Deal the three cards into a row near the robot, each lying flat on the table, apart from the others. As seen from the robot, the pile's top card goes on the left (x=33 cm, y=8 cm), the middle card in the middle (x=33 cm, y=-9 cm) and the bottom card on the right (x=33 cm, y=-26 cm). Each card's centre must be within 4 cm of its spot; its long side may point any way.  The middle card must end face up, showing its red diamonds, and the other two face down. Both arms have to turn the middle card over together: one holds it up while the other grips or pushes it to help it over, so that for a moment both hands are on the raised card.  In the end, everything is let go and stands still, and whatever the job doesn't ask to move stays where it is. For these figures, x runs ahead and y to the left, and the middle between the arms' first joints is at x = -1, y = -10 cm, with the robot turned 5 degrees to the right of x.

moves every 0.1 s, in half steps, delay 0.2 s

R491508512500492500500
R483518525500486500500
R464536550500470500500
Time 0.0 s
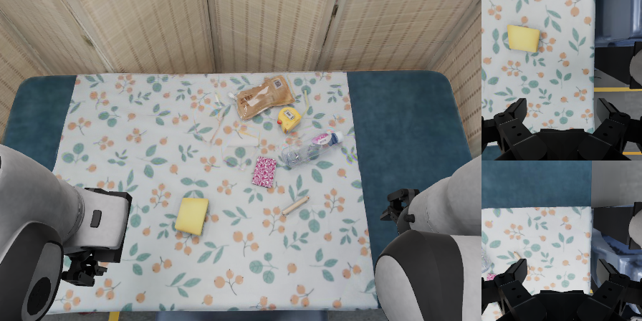C567 R562646270499600496496496400085e560558155 L438644271498600498495498400085e436559153

R447554570500456500500
R430574595498442500500
R419588613498434500500
R412596624496428500500
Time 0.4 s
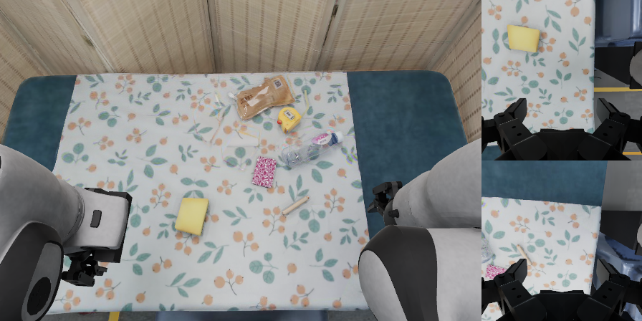C567 R558649275499600499510499401085e561555161 L438644271498600498495498400085e436559153

R412600628496426500500
R412602632496424500500
R412602634496424500500
R414602634496428500500
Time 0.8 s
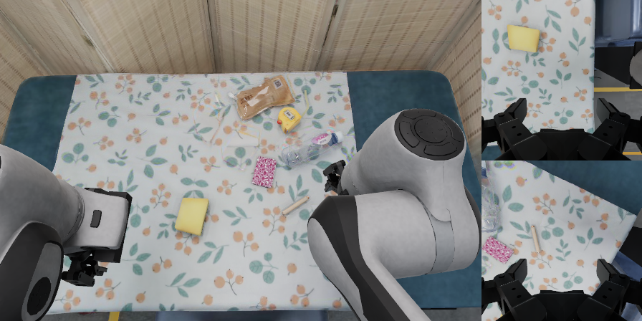C567 R545661291500600500543500410085e561551182 L438644271498600498495498400085e436559153

R414602636498430500500
R414606634498432498500
R416610632500434498500
R420620627500428498500
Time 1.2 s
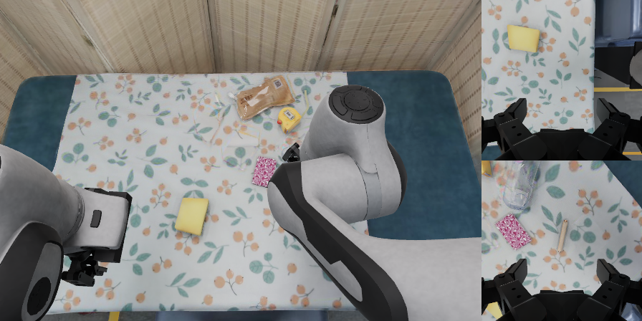C567 R531676310499600499575500434085e556554210 L438644271498600498495498400085e436559153

R423630621500422498500
R440632599500438500500
R452630580500456500500
R472612555500474500500
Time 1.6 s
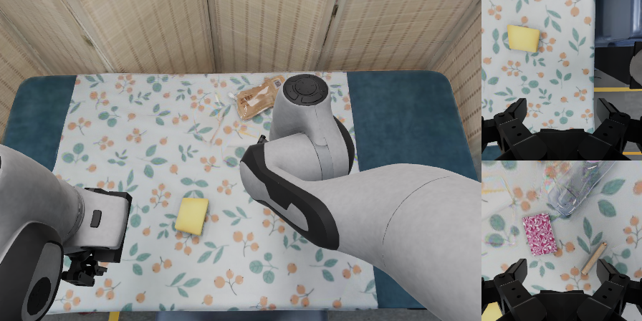C567 R521689324500600500591500459085e551561229 L438644271498600498495498400085e436559153

R484592537500484498500
R491562526502490498500
R493540518502492498500
R493522516502494500500
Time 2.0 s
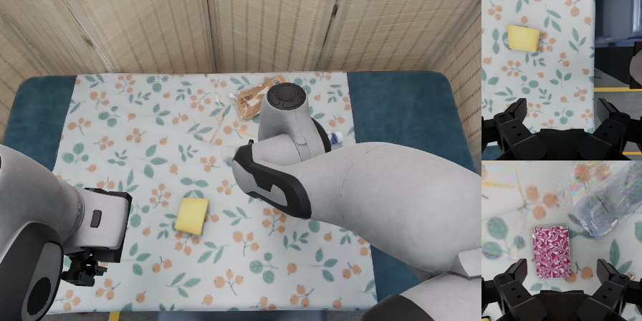C567 R517705330500600499596500471085e548571242 L438644271498600498495498400085e436559153

R495512514502494500500
R495508512502494500500
R498508510502494500500
R498510508
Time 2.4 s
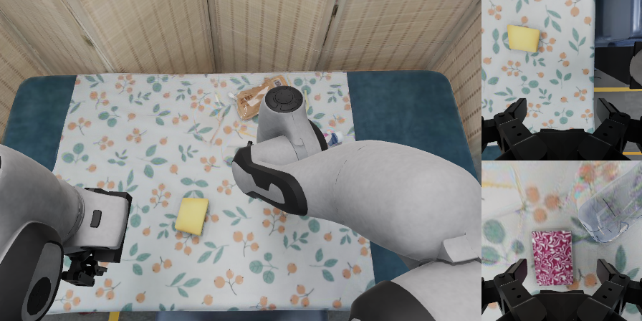C567 R517708331500600499596500472085e548573245 L438644271498600498495498400085e436559153

R498510508
R498510508
R498508506
R500506504
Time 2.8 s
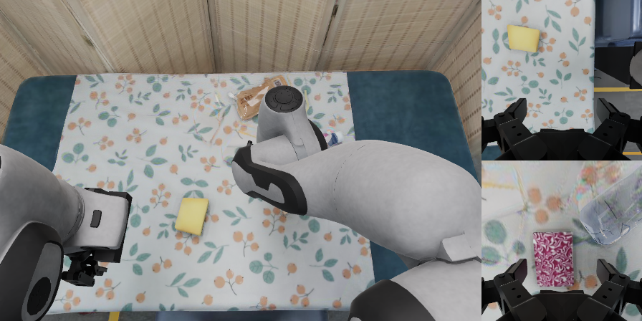C567 R516709332500600499596500473085e548573245 L438644271498600498495498400085e436559153

hold
hold
hold
hold
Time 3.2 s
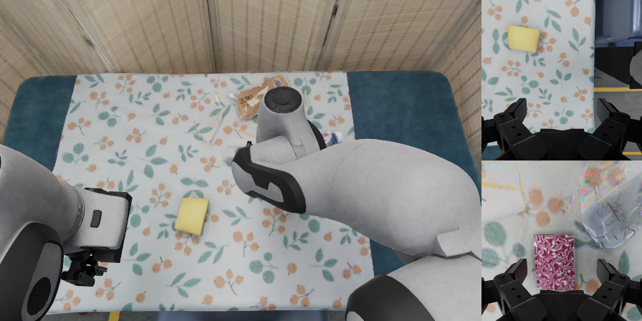C567 R516710332500600500597500474085e547574246 L438644271498600498495498400085e436559153

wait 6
R494498494
R490498490
R483498483500498498500
R479498479500496498500
R481498477
R487498479
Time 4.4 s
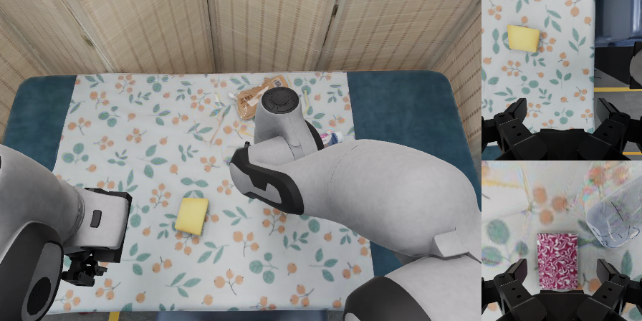C567 R514710332500600500597500476085e547574246 L438644271498600498495498400085e436559153

R495498482
R501496484
R505496486
R505496486
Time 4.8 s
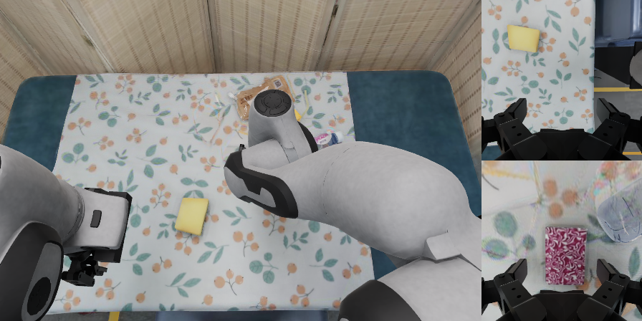C567 R512710331500600500598500478085e546574245 L438644271498600498495498400085e436559153

R505496488
R505496488
R505494488
R502494490
R502494494
R500496498
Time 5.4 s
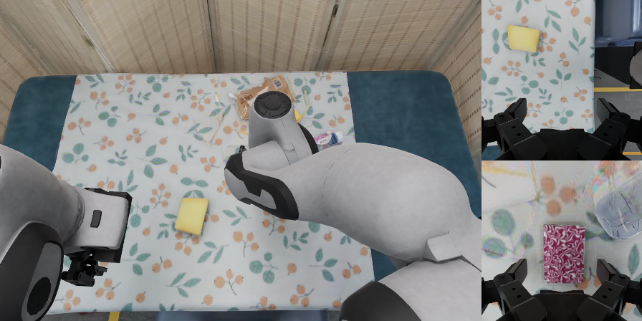C567 R512710330501600499597499477085e546574245 L438644271498600498495498400085e436559153

hold
hold
hold
hold
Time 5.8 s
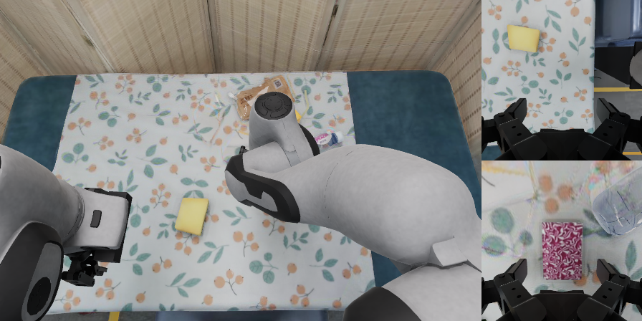C567 R512709329501600500597499476085e546573244 L438644271498600498495498400085e436559153

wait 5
R496506506500500502460
R494508510500498502460
R491510512500498502460
R491512516500498500460
R493518516500498500460
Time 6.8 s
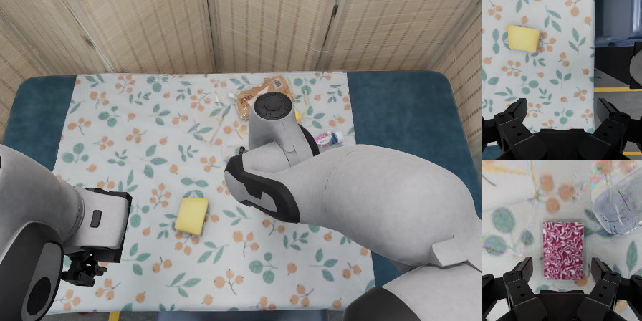C567 R512709329500600500597500476067e546573244 L438644271498600498495498400085e436559153

R493524516500500500462
R493528516500500500471
R495528516500500500481
R495524516500500500491
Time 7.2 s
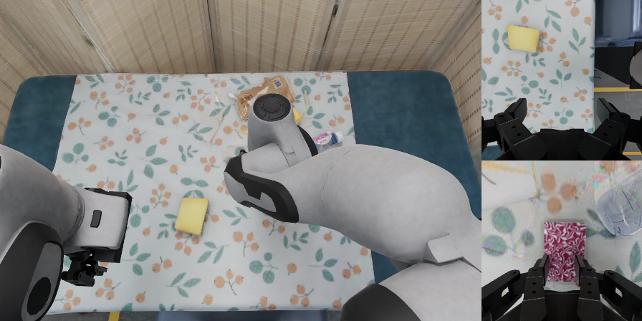C567 R512711329500600500597500477023e546574245 L438644271498600498495498400085e436559153

R495518516
R495514514
R497514514
R497514512
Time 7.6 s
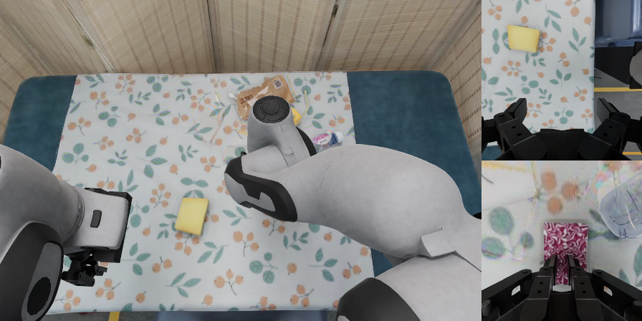C567 R511712329500600500597500477014e545575246 L438644271498600498495498400085e436559153

R497514512
R497514512
R497514512
R498514508
R500514502
R502514498
R502514496
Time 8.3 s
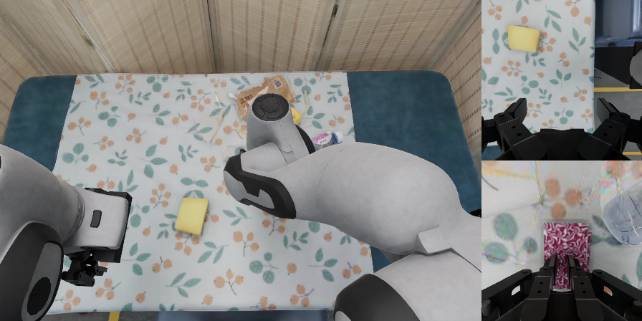C567 R511712331500600501597500477014e545576247 L438644271498600498495498400085e436559153

R502514496
R502514496
R502514496
R502514494
R502514494
R502514494
R496508492 L492500502
R490502492 L484500503
R477502487 L464500506
R465502484 L448500510
R449504480 L425500513
R441504475 L413502518
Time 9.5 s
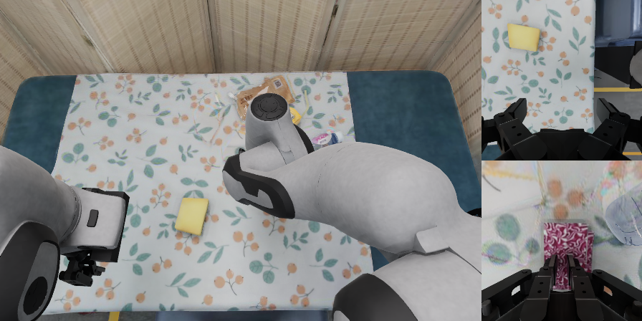C567 R509712331500600501597500477014e544576247 L435644271498600498496498400085e436559154

R435504473 L405504520
R435504473 L403504522
R433506473 L405506524
R433506473 L405506526
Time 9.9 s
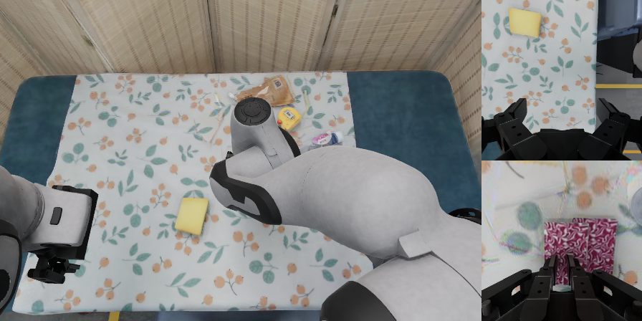C567 R500713329500600502597501477014e541577246 L422643272498600499496499400085e436558155

R435506473 L415506524
R437504477 L423506521
R447504478 L441506517
R457506480 L455506516
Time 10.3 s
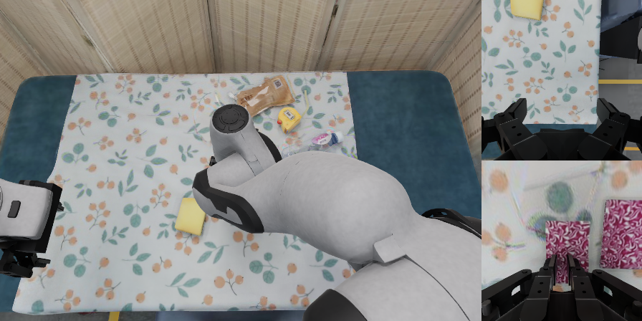C567 R489713326499600502597501477014e537578246 L410643274498600500497499400085e436556159

R471506483494500498500 L471506513
R481506485494500498500 L480506509
R491506486494500498500 L486506507
R495506486494500498500 L488506505
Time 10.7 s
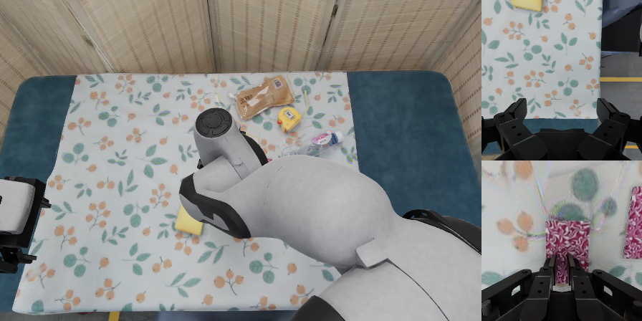C567 R483713325499600502597502477014e535579246 L406643276499600499496499400085e435555162

R497500486494500498500 L488506505
R499492486494500496500 L488506505
R499476486494500496500 L488504505
R499460488494500498500 L492504504
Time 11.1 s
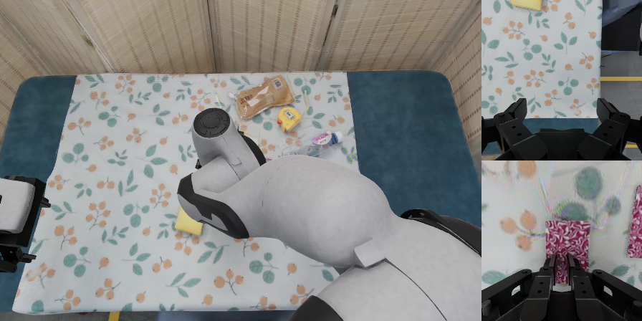C567 R483713325499600502597502477014e534579246 L406644276498600499496499400085e435555162

R502452490 L496502502
R508442494
R514446493496500498540
R518452493496500498540
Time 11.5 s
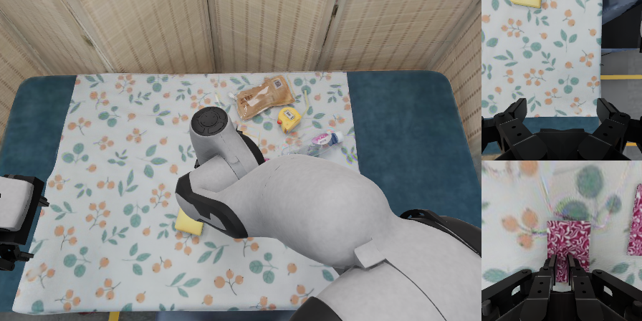C567 R482712325499600501597501477014e535579246 L404644276498600498495498400085e435554164

R516468491496500498540
R515480489496500500540
R513492489496500500540
R513502489496500500532
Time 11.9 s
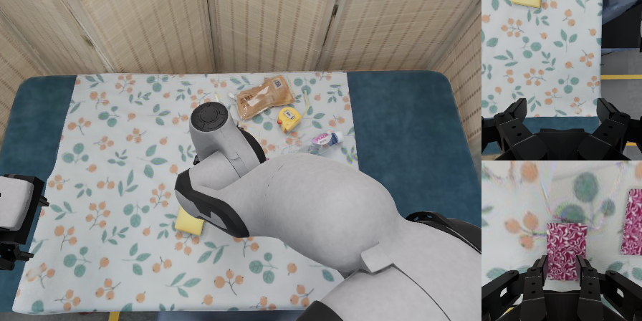C567 R483710325500600501597500477040e535578245 L404644276498600498495498400085e435554164

R511510488496500500522
R508514490498498500513
R506512494
R504508498
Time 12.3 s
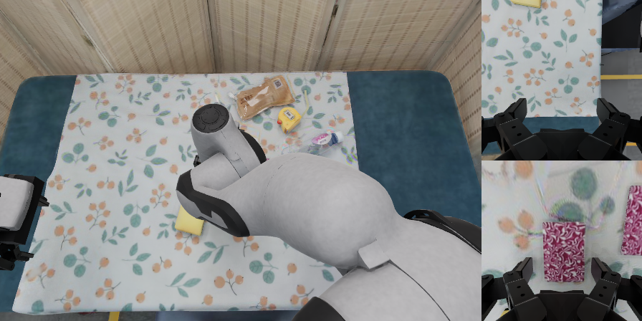C567 R484713324501600499597499477076e535579246 L404644276498600498495498400085e435554164

R504502500
R504496502
R504488504
R506488504
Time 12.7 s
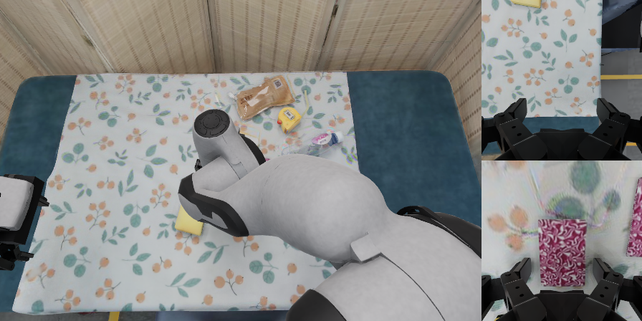C567 R484716323500600499597499477076e534581247 L404644276498600498495498400085e435554164

R506488504
R506488504
R506488504
R506488504
R506488502
R504488500
R502490496
R500490494
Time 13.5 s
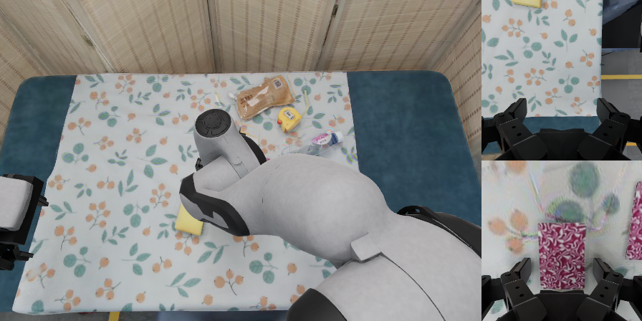C567 R484716324500600500597500476076e534581247 L404644277498600498495498400085e435555164

R502492494
R502494492
R502498492
R502500492
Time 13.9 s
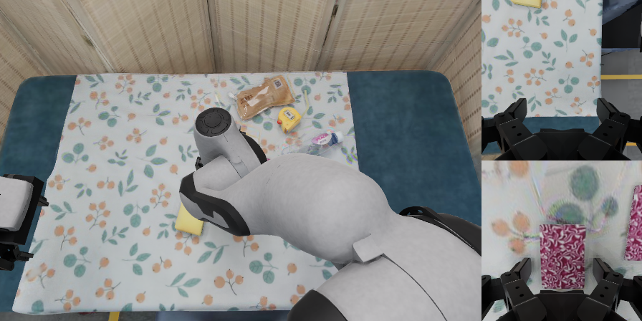C567 R484715325500600501597500477076e535580247 L404644276498600498495498400085e435555164

R500500494
R500500496
hold
hold
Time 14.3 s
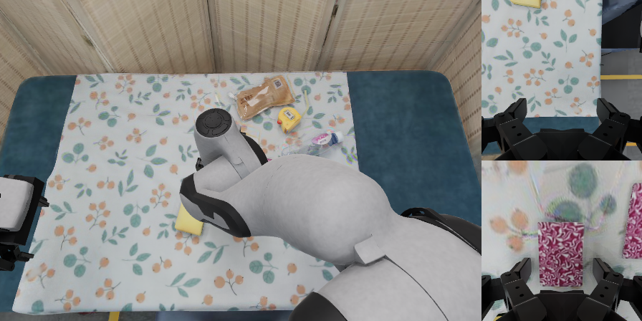C567 R485715324500600500597500478076e535580246 L405644276498600498495498400085e435555164

hold
R496506500
R494512500498500498500
R494512500498500498495
R494512500498500498495
R494512502498500498495
R496512502
R496510504
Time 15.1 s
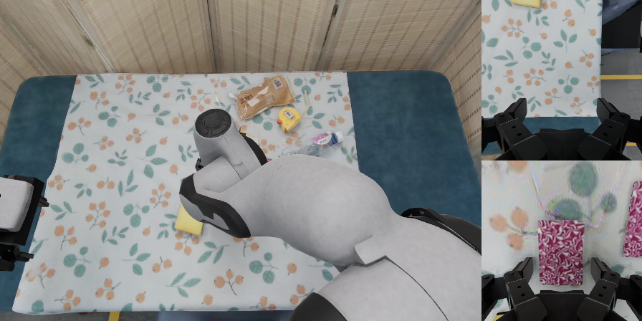C567 R484715323500600500597500478071e535580246 L405644276498600498495498400085e435555164

R494508506
R494506508
R494504510
R496504508
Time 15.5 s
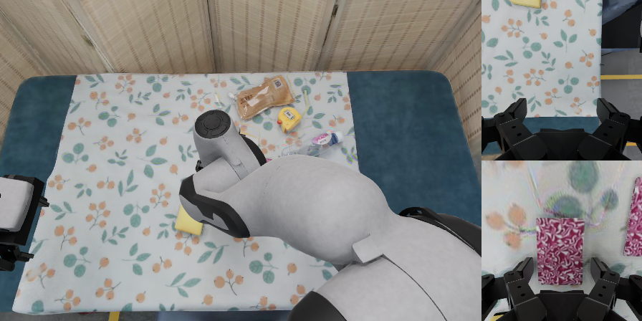C567 R484716323501600499598499478071e534580247 L405644276498600498495498400085e435555164

R498504506
R500504506502500498494
R502504504502500498494
R504504504502502498490
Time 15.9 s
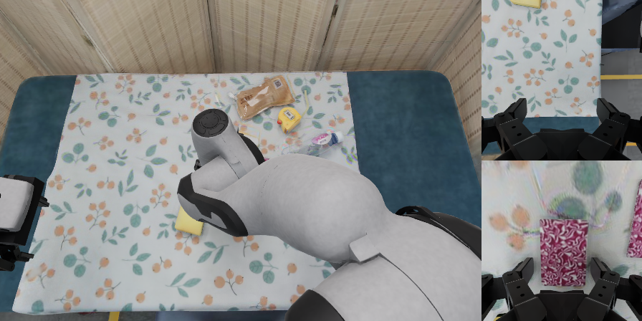C567 R483716323501600499598499478070e534581247 L405644276498600498495498400085e435555164

R506508502500502500495
R508508500500504500477
R510510500500504500481
R510512498500504500484
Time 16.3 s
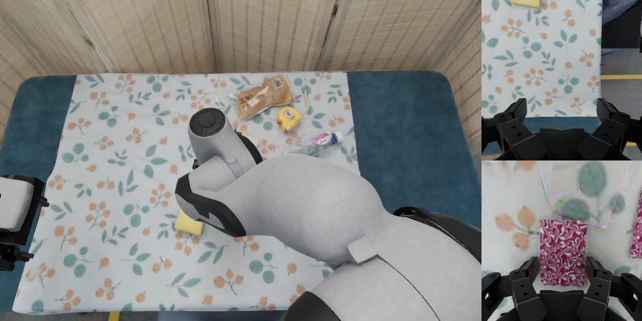C567 R482715324501600500598499479056e534581247 L405644276498600498495498400085e435555164

R510518492498502500488
R506512490498502500488
R506506490498502500488
R506492490
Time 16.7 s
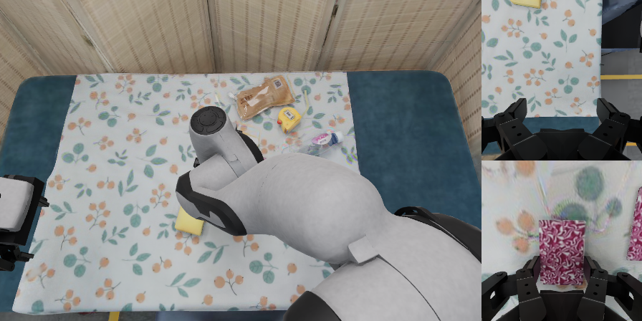C567 R483715325501600500598499479053e534581247 L405644276498600498495498400085e435555164

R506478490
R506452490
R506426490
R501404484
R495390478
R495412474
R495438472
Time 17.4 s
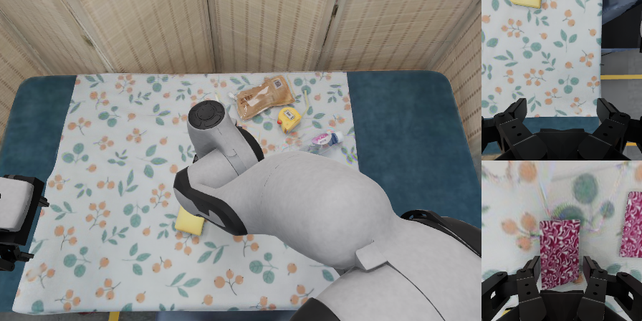C567 R483709326502600500598498479047e534578245 L405644276498600498495498400085e435555164

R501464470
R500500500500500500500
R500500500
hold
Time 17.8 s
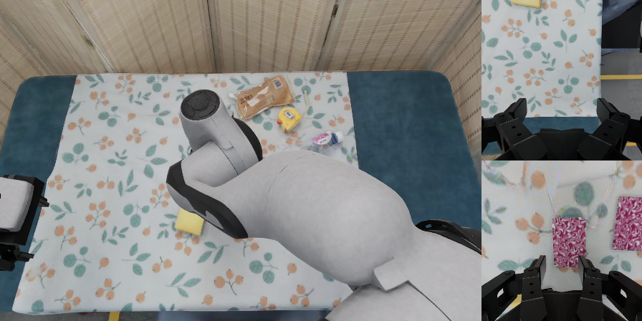C567 R482702326503600501598498479040e535575242 L405644276498600498495498400085e435555164

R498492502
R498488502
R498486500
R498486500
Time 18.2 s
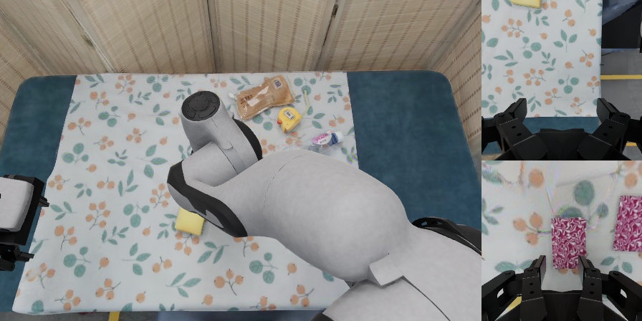C567 R482703326503600500598497479040e535576243 L405644276498600498495498400085e435555164

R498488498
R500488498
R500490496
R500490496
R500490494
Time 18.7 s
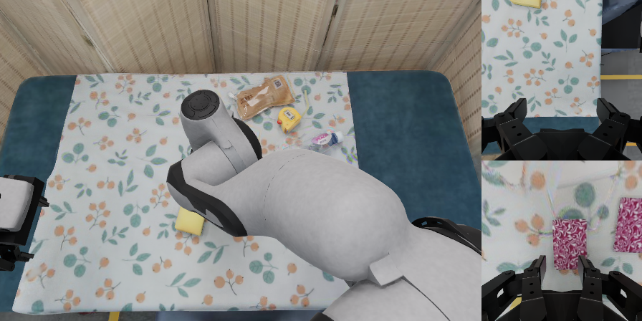C567 R482703326503600501598497479040e535576243 L405644276498600498495498400085e435555164

R500492494
R502496492
R504500492
R504502492
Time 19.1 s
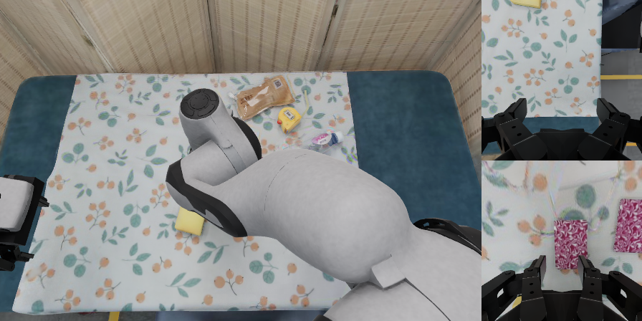C567 R481701327502600502598498479040e535575242 L405644276498600498495498400085e435555164

R504502492
R504500494
R504500498
R502498500
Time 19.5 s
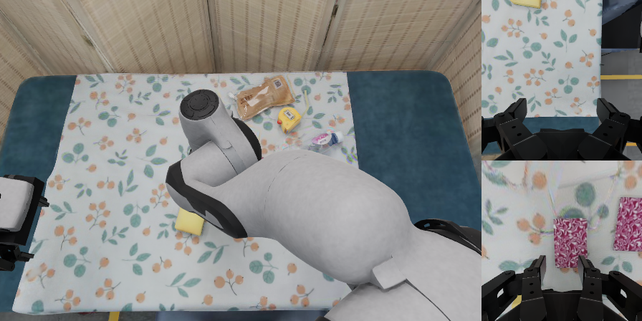C567 R482702326503600501598498479040e535575242 L405644276498600498495498400085e435555164

hold
hold
hold
hold
